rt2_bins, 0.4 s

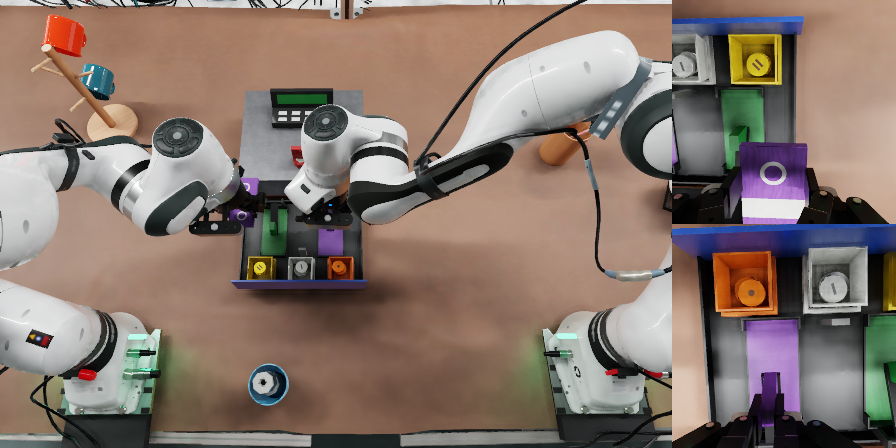R 273 43 100, -6 0 -100, 2 100 -1, 13. L 265 235 149, 7 -3 -100, 1 100 -3, 55. Camera -99 22 1033, 36 1 -93, 0 -100 -1

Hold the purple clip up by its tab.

0 133 128 133 128 155 128 255 94 115 127 126 129 127 215
